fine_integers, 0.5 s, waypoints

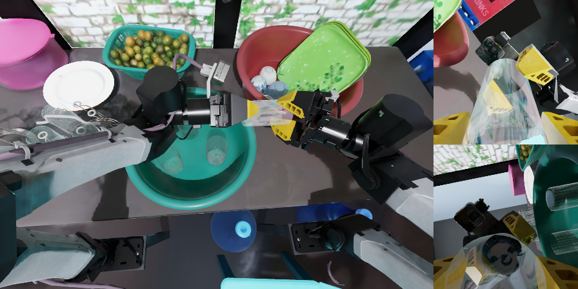R 277 -140 241, 53 84 -11, -21 0 -98, 54. L 282 -71 246, -1 -100 0, -52 0 85, 54. Camera 65 29 570, 39 -7 -92, -7 -100 4
27679,-14006,24137,-15737,6077,-2875,5431,28222,-7096,24592,15286,-4396,4254,5439

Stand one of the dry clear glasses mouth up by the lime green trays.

27700,-14695,24306,-15768,5946,-2809,4052,28255,-6619,24591,15322,-4329,4336,7828
